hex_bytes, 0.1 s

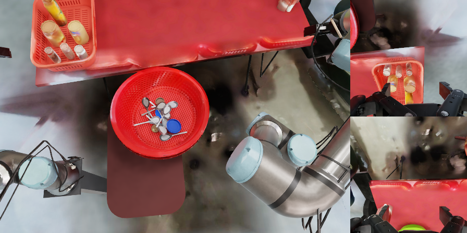R 496 694 567, -4 87 49, -99 1 -11, 87. L -614 693 474, -5 88 48, -100 -2 -8, 88. Camera 1116, -1 94 34, 100 1 0

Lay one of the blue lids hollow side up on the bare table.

80080080080080080001682079A8387FE80E801000
